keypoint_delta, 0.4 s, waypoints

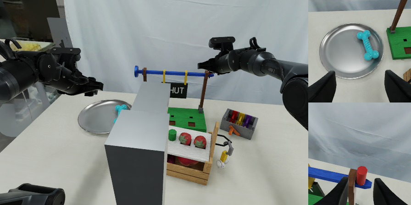R 233 303 698, -6 50 87, 100 0 7, 27. L -215 299 519, 11 67 73, 99 1 -16, 57. Camera 566, 0 56 83, 100 0 0

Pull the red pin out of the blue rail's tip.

R501517525496500499505500499 L500500500504500499495500501
